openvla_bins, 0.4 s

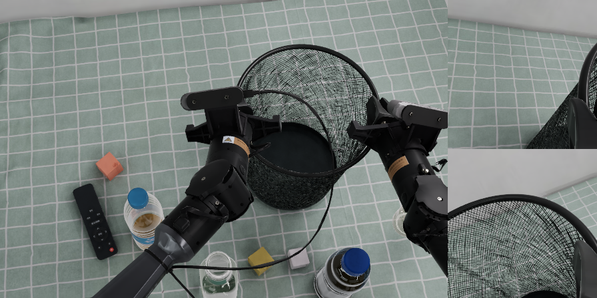R 240 -68 889, -12 -69 71, 94 14 30, 11. L 21 -71 896, 11 -56 82, 98 -10 -20, 10. Camera 1055, 0 -40 -91

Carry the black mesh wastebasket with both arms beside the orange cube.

127 121 113 128 128 128 9 127 122 113 128 127 130 7
